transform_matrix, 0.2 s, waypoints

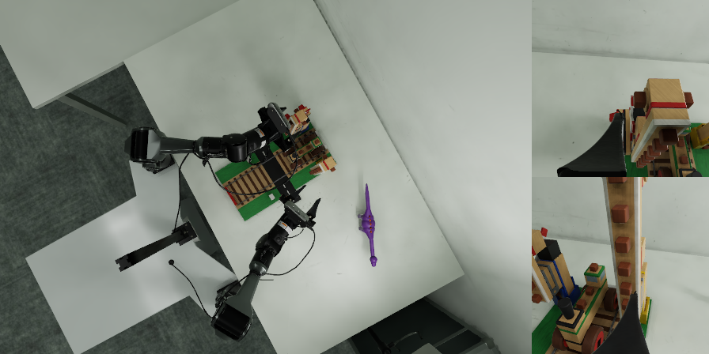R 422 -88 198, 90 35 -25, 35 -94 -5, 61. L 462 146 307, 82 6 -57, 7 -100 0, 79. Camera 294 -5 1331, 2 4 -100, 88 -47 0
right matrix: 0.249 0.345 0.905 0.422 0.045 -0.937 0.345 -0.088 0.967 -0.045 -0.249 0.198; gripper: 0.061
left matrix: 0.573 0.070 0.817 0.462 0.038 -0.998 0.058 0.146 0.819 -0.002 -0.574 0.307; gripper: 0.079

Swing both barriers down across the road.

right matrix: 0.374 0.381 0.846 0.421 0.058 -0.919 0.389 -0.105 0.926 -0.096 -0.365 0.227; gripper: 0.080
left gripper: 0.080
